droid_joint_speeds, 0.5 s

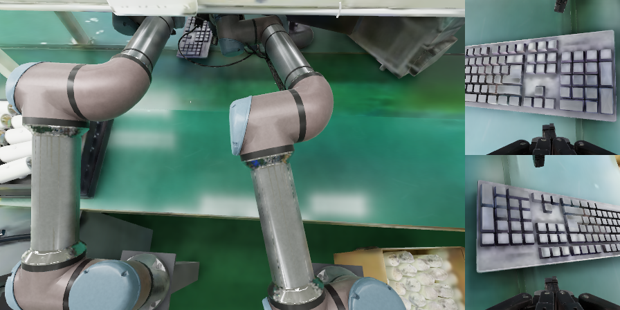R joints 105 -21 34 -135 -85 114, 928 141 71, 48 21 -85, 87 -18 45, 1. L joints 89 -27 40 -124 -103 -91, 943 328 72, 33 -22 -92, -94 -1 -34, 1. Camera 78 -1 768, 40 5 -91, 6 -100 -3

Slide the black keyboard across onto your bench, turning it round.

[0.00, 0.07, -0.06, -0.01, 0.00, 0.00, 1.00, 0.00, 0.03, 0.01, -0.04, 0.00, 0.00, 1.00]
